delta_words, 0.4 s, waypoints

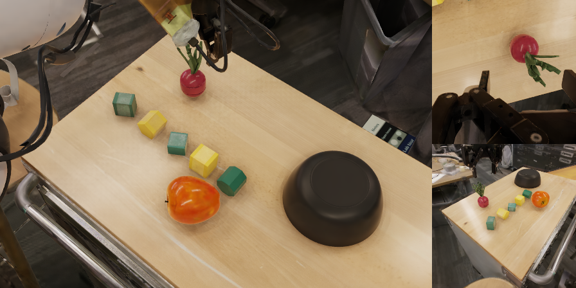R -30 645 643, -4 100 8, -60 -8 79, 80. Camera 793, 0 83 56, 100 0 0

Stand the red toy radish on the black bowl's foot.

R left 14 down 1 away 25 tipnear 4 cw 1 tipright 2 close 1
